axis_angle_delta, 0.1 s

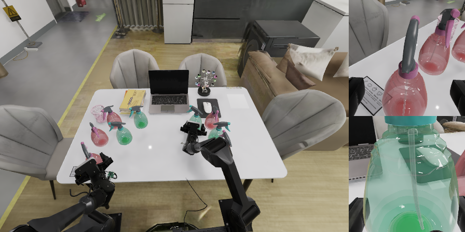R 520 -164 45, 93 -29 -22, -29 -96 0, 81. L 238 371 150, 76 57 -33, 60 -80 3, 89. Camera -115 0 864, 66 -3 -75, -5 -100 0

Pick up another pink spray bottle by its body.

right position: 0.1 0.3 0.1; rotation: 0.72 0.07 0.69 0.6; gripper: 6.5
left position: 0.0 0.0 -0.1; rotation: 0.60 0.38 -0.70 0.7; gripper: 9.0
